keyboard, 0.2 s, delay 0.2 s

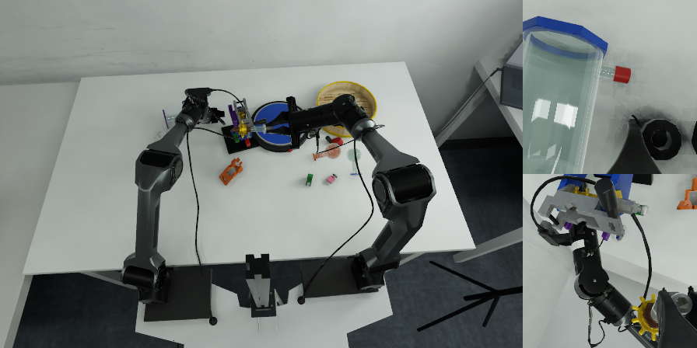R 18 710 518, -83 53 15, 7 38 -92, 14. L -217 907 713, -3 87 50, 100 0 6, 40. Camera 924, -1 89 46, 100 1 0

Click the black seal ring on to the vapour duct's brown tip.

R> x14 L> r1
